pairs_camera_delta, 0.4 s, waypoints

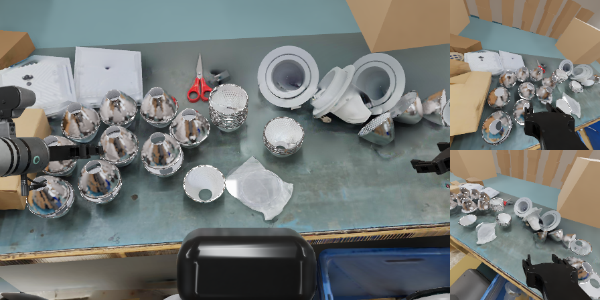R 398 11 839, -26 -2 97, 85 -48 22, 64. L -262 2 820, 29 -4 96, 96 -5 -29, 44. Camera 879, 0 -55 -84

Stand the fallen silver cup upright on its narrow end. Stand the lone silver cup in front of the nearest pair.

R: position x=-7 y=-28 z=+32 rotation rx=-3.2 ry=+2.4 rz=-3.8 | L: position x=+48 y=+17 z=-3 rotation rx=-6.4 ry=+0.8 rz=-4.4 grip=-6
